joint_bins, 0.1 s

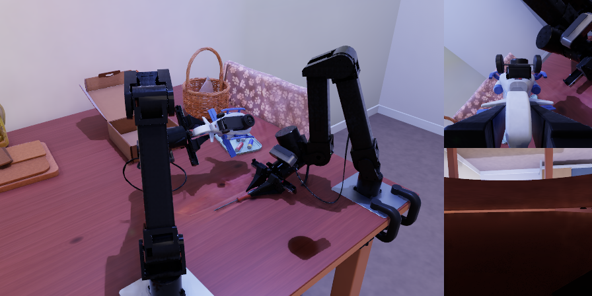R joints 32 112 12 70 -54 -23, 165 -36 12, 0 96 -29, -100 1 2, 17. L joints -24 117 53 53 71 -124, 324 -12 136, -7 -99 -7, -68 10 -72, 24. Camera -486 516 633, 71 -50 -50, -57 -82 0

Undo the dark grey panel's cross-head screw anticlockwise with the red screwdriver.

128 127 128 127 127 128 0 128 128 128 128 128 128 0
